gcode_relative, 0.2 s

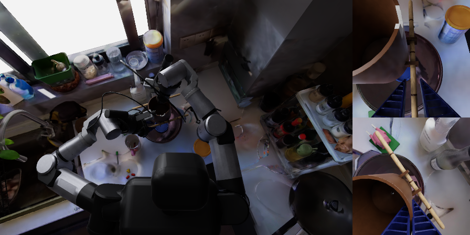R 503 55 249, 7 31 -95, 97 -25 -1, 5. L 371 95 201, 23 -63 -74, -94 -34 0, 26. Camera 31 -7 1263, 34 -1 -94, 0 -100 2

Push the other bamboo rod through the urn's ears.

T1 G91 G1 X0.0 Y0.0 Z0.0 A0.0 B0.0 C0.0 S0.0
T2 G91 G1 X-0.4 Y-0.5 Z0.0 A0.1 B-0.2 C0.0 S25.8
